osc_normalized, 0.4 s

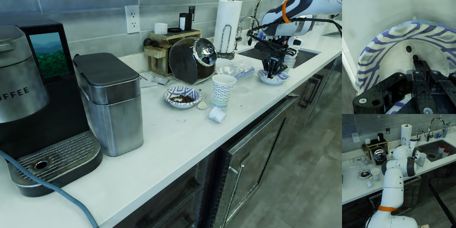R 689 -320 15, -2 0 -100, 100 -1 -2, 7. Camera 91 566 404, 74 -40 -55, -46 -89 2

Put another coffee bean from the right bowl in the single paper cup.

[-0.007, 0.026, 0.261, -0.003, 0.002, 0.018, 1.00]
